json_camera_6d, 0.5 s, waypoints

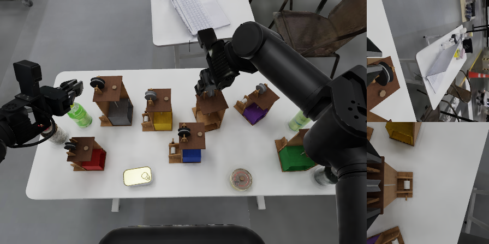R 89 -110 790, -6 21 98, 96 -27 11, 62. L -324 -110 711, 30 -55 78, 94 29 -16, 13. Camera 875, -2 -43 -90
{"right": {"position": [0.089, -0.110, 0.790], "rotation": [-0.284, -0.940, 0.188, 0.957, -0.266, 0.112], "gripper": 0.062}, "left": {"position": [-0.324, -0.110, 0.711], "rotation": [0.141, -0.786, -0.602, 0.944, 0.291, -0.158], "gripper": 0.013}}

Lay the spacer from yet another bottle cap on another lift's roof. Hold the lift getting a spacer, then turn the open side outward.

{"right": {"position": [0.089, -0.110, 0.790], "rotation": [-0.283, -0.940, 0.189, 0.958, -0.266, 0.109], "gripper": 0.021}, "left": {"position": [-0.245, -0.106, 0.696], "rotation": [0.148, -0.781, -0.606, 0.935, 0.311, -0.172], "gripper": 0.000}}
